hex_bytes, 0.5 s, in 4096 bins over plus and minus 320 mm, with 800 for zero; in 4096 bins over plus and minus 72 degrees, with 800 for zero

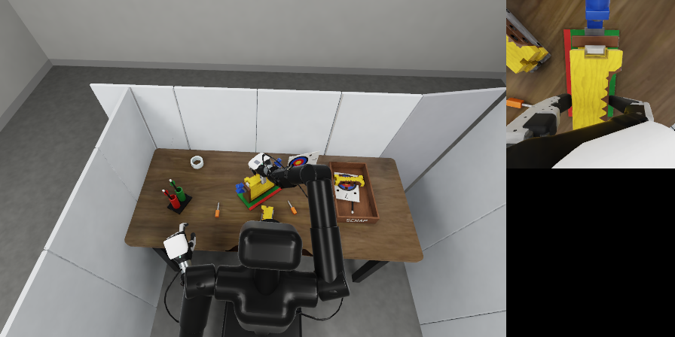R 19 1097 708, 0 100 0, -60 0 80, 43, tips -6 109 185, -5 171 180, -14 122 115, -33 124 111, -52 127 109. L -286 1122 452, 17 50 85, -43 -74 52, 40, tips 10 112 182, 8 171 178, 17 124 115, 36 124 110, 55 128 108. Camera 1253, -1 82 57, 100 1 0

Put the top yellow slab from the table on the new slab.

8007F692E800800800FFF8008008008008008008008008008008008008008008008008008008008008008F6800800800800800800800800800800800800800800800
